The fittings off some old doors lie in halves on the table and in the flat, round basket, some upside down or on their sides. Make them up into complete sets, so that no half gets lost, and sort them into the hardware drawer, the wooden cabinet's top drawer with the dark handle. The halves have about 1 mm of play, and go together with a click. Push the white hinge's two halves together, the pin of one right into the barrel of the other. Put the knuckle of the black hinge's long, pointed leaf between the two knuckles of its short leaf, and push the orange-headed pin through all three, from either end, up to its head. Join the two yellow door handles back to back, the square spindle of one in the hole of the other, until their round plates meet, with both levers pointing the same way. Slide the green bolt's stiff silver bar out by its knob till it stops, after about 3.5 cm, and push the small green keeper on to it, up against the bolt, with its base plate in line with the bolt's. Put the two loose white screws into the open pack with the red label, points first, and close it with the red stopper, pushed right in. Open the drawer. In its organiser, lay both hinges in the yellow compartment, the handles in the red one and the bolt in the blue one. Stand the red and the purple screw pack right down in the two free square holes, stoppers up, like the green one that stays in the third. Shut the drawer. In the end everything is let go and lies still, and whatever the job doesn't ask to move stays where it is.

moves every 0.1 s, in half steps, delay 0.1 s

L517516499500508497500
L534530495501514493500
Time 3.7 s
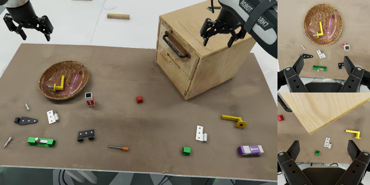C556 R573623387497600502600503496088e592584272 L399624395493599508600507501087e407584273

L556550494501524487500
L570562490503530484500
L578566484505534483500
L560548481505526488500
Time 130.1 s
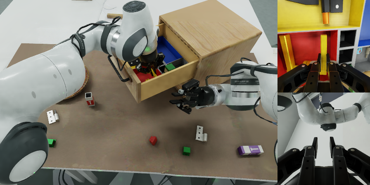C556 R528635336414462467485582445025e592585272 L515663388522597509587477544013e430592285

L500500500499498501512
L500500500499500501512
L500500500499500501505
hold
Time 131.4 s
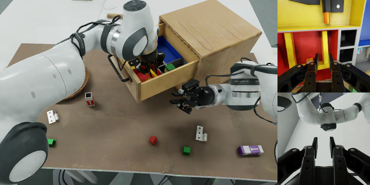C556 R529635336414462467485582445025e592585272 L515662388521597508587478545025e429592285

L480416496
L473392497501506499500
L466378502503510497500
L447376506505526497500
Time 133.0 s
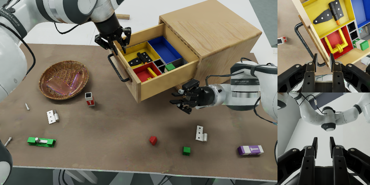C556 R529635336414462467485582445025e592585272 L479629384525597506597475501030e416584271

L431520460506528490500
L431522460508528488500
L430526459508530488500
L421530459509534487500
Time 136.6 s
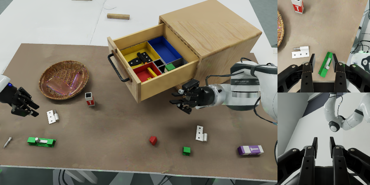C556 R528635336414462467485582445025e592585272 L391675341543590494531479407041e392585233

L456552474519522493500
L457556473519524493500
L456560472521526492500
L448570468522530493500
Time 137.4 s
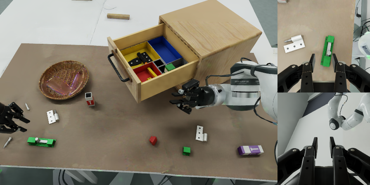C556 R528635336414462467485582445025e592585272 L377690331548588495508490401041e389586233

L469564483515520495500
L475556489514518496500
L483548493513516498500
L489542498511514499500
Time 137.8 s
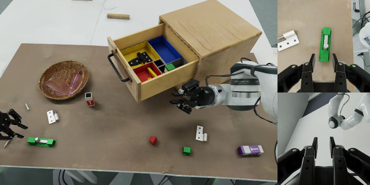C556 R528635336414462467485582445025e592585272 L373697327550587494499493400041e388586235

L492536501511512499500
L493534502511510499500
L494532500511508499500
L494532500511508499500
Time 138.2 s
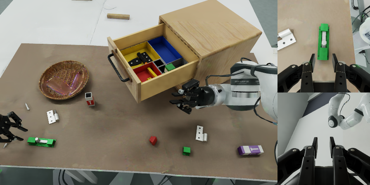C556 R528635336414462467485582445025e592585272 L372700326550586494495495400041e387585237

L494532500510508498500
L496528502508506499500
L498522506507504501500
L499518507507504501500
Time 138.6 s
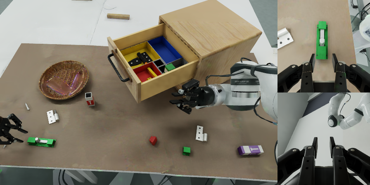C556 R528635336414462467485582445025e592585272 L371702325550586493493496400041e387585238

L501514508507504501500
L501514508507502501500
L499514507507502501500
L500512506506502500500
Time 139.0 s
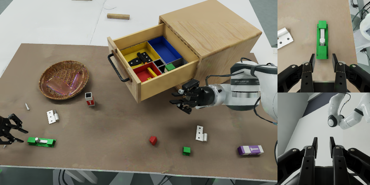C556 R528635336414462467485582445025e592585272 L371703326550587494492498400041e387585238

L500508503
L500504503
hold
hold
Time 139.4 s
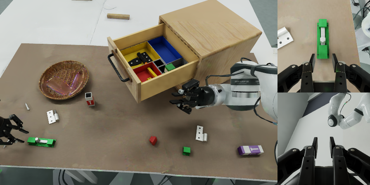C556 R528635336414462467485582445025e592585272 L371704326550587495491499400041e387585238

hold
hold
hold
hold
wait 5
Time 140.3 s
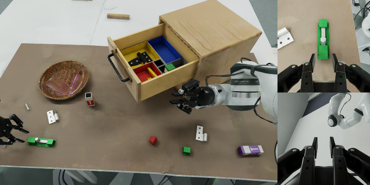C556 R528635336414462467485582445025e592585272 L371704326550586495491499400041e387585239

L504506501
L508514499
L517530499
L524544497501498501500
L525546496
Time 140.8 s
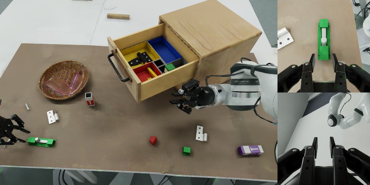C556 R528635336414462467485582445025e592585272 L372707326550587496492500400041e387585240

L527542494
L520530496
L514522496
L508514497500500500495
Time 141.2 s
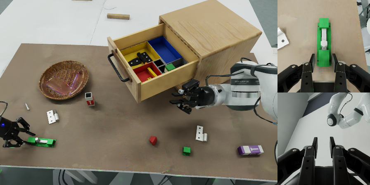C556 R528635336414462467485582445025e592585272 L375712326549587496492500400041e387585242

L504508498500500500495
L504504498501500499491
L503504500501500499495
L503502500
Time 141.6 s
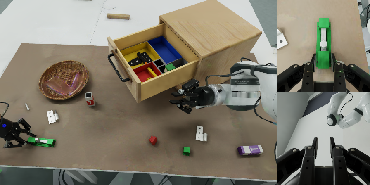C556 R528635336414462467485582445025e592585272 L376713326550587496492500400032e387585242

L503502500
L503502500
hold
hold
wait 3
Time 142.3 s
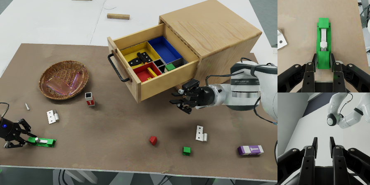C556 R528635336414462467485582445025e592585272 L376713326550587496492500400032e387585242

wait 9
L500500500500500500481
L500500500500500500481
L500500500500500500481
L500500500500500500488
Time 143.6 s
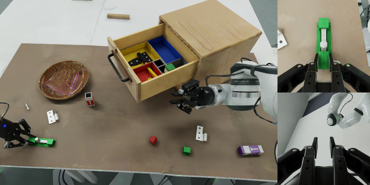C556 R528635336414462467485582445025e592585272 L376713326550587496492500400024e387585242

L500500500500500500488
L500500500500500500488
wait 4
L500486500
L500472500
L500444500
L500416500
L498410496
L495412490
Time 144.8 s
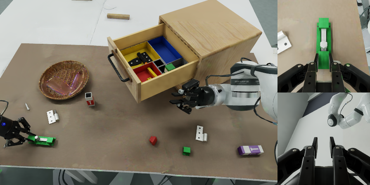C556 R528635336414462467485582445025e592585272 L377707327550586497491502400024e387585238

L493436486
L495456485495498503490
L496472483493498502490
L496478483492498503490
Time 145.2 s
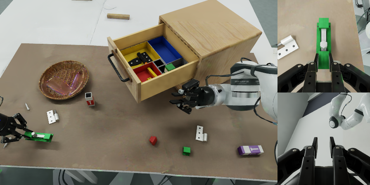C556 R528635336414462467485582445025e592585272 L377702328551586499492504400024e386587233

L495482482492500503490
L495482482492500503490
L493482486495500503490
L495486493
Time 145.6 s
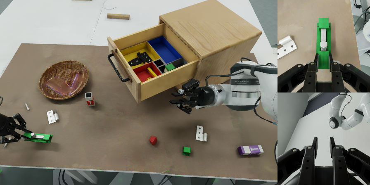C556 R528635336414462467485582445025e592585272 L376700326550586496492501400024e387587232

L497492497
hold
hold
hold
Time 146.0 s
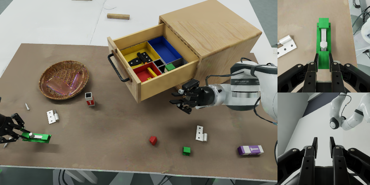C556 R528635336414462467485582445025e592585272 L376699326550587496492500400024e387587230

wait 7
R486496501497502497500 L513486501501500501490
R473492503493502493500 L524468503504498504490
R455486503489502488500 L544448504506496508490
R445478502485502484500 L557430502509496508490
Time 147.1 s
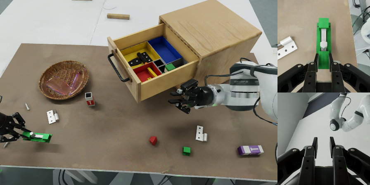C556 R525635337412464469486582444025e592584270 L378696327548588496492500400024e388588228

R439474502483502483500 L567422500512494508490
R441470501481504483500 L568420499513494509490
R441472501479504481500 L571424499516494509490
R442472502479504481500 L572426497515494510490
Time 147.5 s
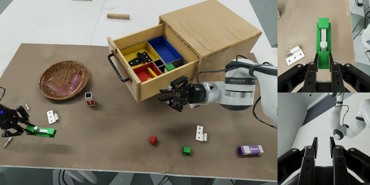C556 R516632338409469473492578438025e594582264 L388685329543590500493504400024e390591218

R460480500485504487500 L552450495512494505490
R460480500485504487500 L552450495510494506490
R456482504482504487500 L554448500510494506490
R448480505479504484500 L564438503512494508490
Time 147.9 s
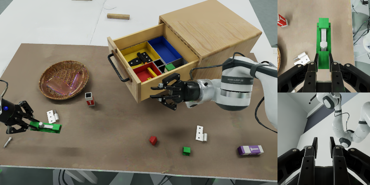C556 R509629339406474477496574433025e596581258 L395677330538592505494508400024e391595210

R459484501484502488500 L551452500510496504490
R456484501485504487500 L557448502509496502490
R454482504484506485500 L563444505510494501490
R445480505482506484500 L574434510511494502490
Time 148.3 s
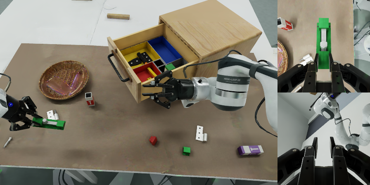C556 R502627340404479482498570428025e597581253 L402669330532594509496512401024e393598205

R459484501485504490500 L560448508508496499490
R456482501485504490505 L563442510508498499490
R452484509482504487505 L564436512508498499490
R444482509481506486505 L573424514509498502490
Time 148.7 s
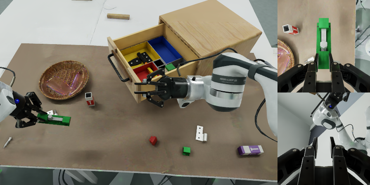C556 R495624340402483486500564424030e598581249 L409662331528595514497516401024e394600202

R455484508487504488500 L559438512507498501490
R452480509487504488500 L560436513507498501490
R448480513484504488500 L562434515507498501490
R439480515481506486500 L570424517509498502490
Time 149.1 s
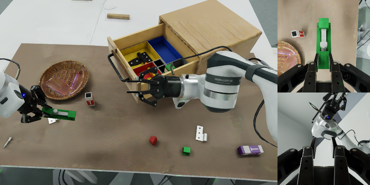C556 R489622340401488490501559419030e598580247 L417653333524595518497520402024e394601202

R450484512485504490500 L557440514506498500490
R447484512485504490500 L559438515506498500490
R444484515484506488500 L559434518506498500490
R436482515481508486500 L566424521506498502490
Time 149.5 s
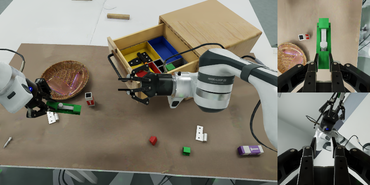C556 R482621341400493494501553415030e597580246 L424645335520595523498524403024e395600202

R447484512485506490500 L555440519
R445484510485506490500 L558440522503500503490
R443488513484506488500 L558436528503498503490
R439488515484508488500 L563430532504498504490
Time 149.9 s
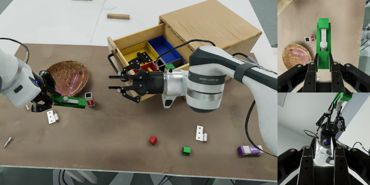C556 R475619341400498498501547412030e596580245 L431636336515595527498528404024e396599204

R446490513487506491500 L551442527
R450492514487504494500 L547448528501500501490
R453498517487504494500 L540456530501500501490
R456500520487504494500 L536460532501500501490
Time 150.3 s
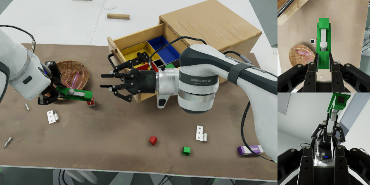C556 R469617341400502502499541409030e595580244 L437628339513594530498531405024e398596207

R456502520490504494500 L534464531500500503490
R457502518491504495500 L529468528500500503490
R460504518493502496500 L523474526
R464504519493502496500 L518478524500500503490
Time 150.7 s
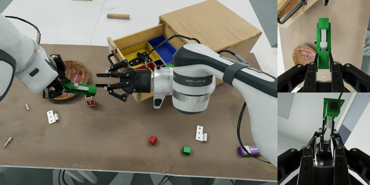C556 R466617341400505504498538408030e594580245 L441623341511594531498532405024e400594210

R464504519493502496500 L516484525
R464504519493502496500 L517490526502500504490
R463504518493502496500 L517494526
R466504518493500496500 L516494527
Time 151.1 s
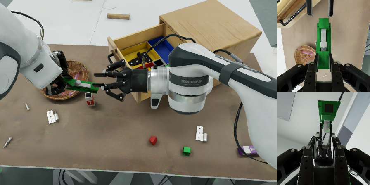C556 R464617342400507505497536407030e593580245 L443622342509594532498532405024e400593212

R470504516 L513494525
R474504517 L509494524
R477506517 L506494521
R478506515 L505494518
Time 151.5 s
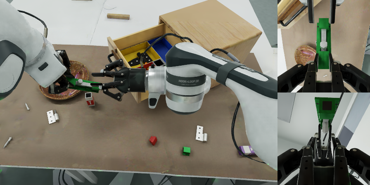C556 R462617342400507505497535406030e592580246 L444622343509595531498532405024e401592213

R481506512 L505494515
R486506509 L504496514
R493504505 L504498511
R500500503 L502500507
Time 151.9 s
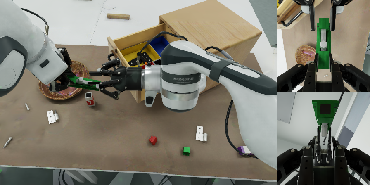C556 R459618344400507505498533406030e590581248 L444622345509594532498532405024e401591215

R504498498
R505498497
R505500497
R505500497
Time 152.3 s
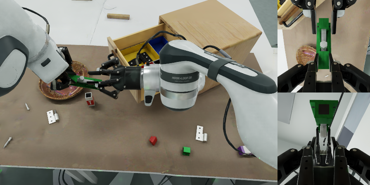C556 R459618344400508505498534406030e590581249 L445622346509594532497532405024e401591215

R505500497
R505498497
R505498497
R505498497
R505498497
R504500496
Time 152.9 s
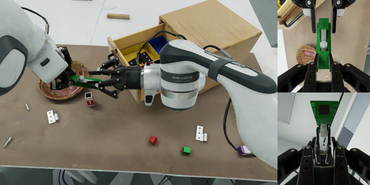C556 R459617344400508505498534406030e590581249 L445621346509594532498532405024e401591215

R504502496
R502502494
R501502496
R503502497
hold
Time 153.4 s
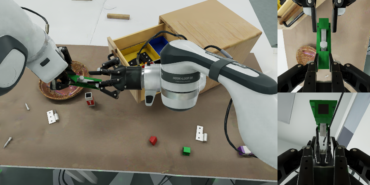C556 R460617344400508505498534406030e590581248 L445621346509594532498532405024e401591215

hold
hold
hold
hold
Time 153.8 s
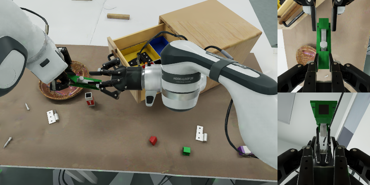C556 R460618343400508505498534406030e590581248 L444622345509594532498533405024e401591215

hold
R494500500
R489500501
R476502503499500501500
R465502506497502503500
R457502513
R452502519
R452502524
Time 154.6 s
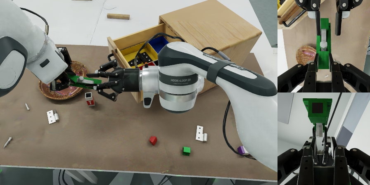C556 R457618342400508504499533406030e589581249 L444622345509594532498533405024e401591215

R455502524
R463500523
R469500523
R476498521499504501492
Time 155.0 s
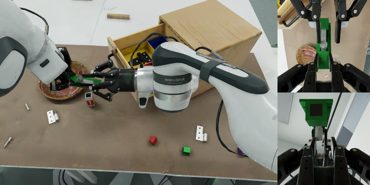C556 R454618342400508504499533405030e588581250 L444622346509594532498533405024e401591215

R477498520500504503492
R478498518499504501492
R478500513
R479500511
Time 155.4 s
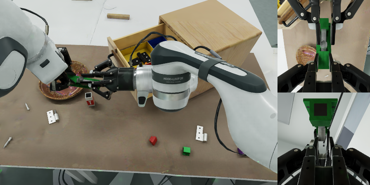C556 R453618343400508505498532405022e587581251 L444622346509594532498533405024e401591215

R485500511
R492500509
R498498506
R503498503
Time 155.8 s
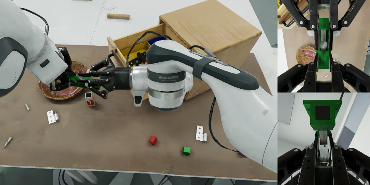C556 R451618345400508505498531405022e585581253 L444622346509594532498533405024e401591215

R506498500
R504500498
R504500498
R504500498
R504500498
R504500496
R504500496
